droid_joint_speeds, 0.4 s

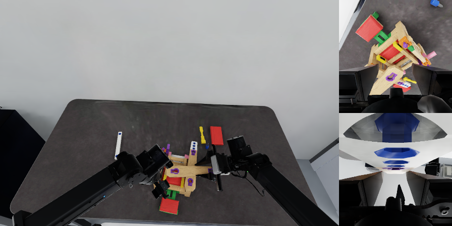R joints 22 76 61 -43 -48 -59, 243 -73 202, 3 82 -57, -99 -4 -10, 38. L joints -51 78 83 -74 -6 0, 195 87 225, 28 -22 -93, 76 64 8, 58. Camera -55 41 886, 66 1 -75, 4 -100 2

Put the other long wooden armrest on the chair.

[0.22, 0.13, 0.19, -0.23, -0.02, -0.19, 1.00, -0.18, 0.13, 0.12, 0.02, 0.04, 0.18, 0.33]
